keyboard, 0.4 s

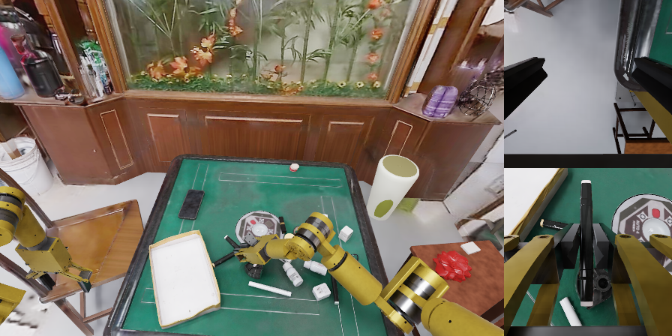R -17 883 565, -39 78 49, 70 -9 71, 15. L -496 833 395, -3 100 -1, 100 3 -4, 91. Camera 975, 2 67 74, 100 -3 0

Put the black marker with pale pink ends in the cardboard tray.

R> a90 r20 s36 i6 q17 l2 x15
